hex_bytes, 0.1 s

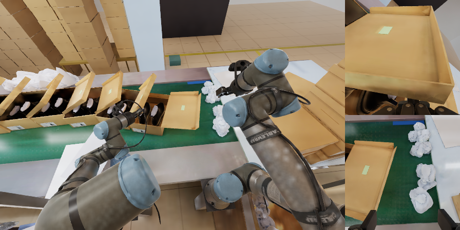R 272 481 500, -3 87 48, 100 0 7, 87. L -208 660 552, 42 45 78, 70 -71 3, 1. Camera 912, -2 79 62, 100 2 0

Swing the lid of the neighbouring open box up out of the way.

8008008008008008000088FE81177D76882C6F1FFF
